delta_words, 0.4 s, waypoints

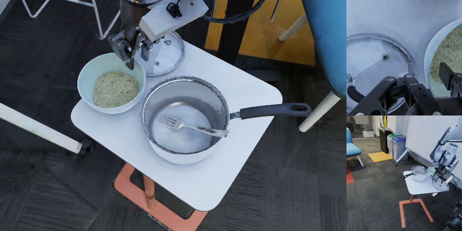R -83 495 397, -14 98 -14, -70 -20 -69, 37. Camera 571, 0 89 46, 100 0 0

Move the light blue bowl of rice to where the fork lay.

R left 6 down 12 near 2 tipleft 1 open 1
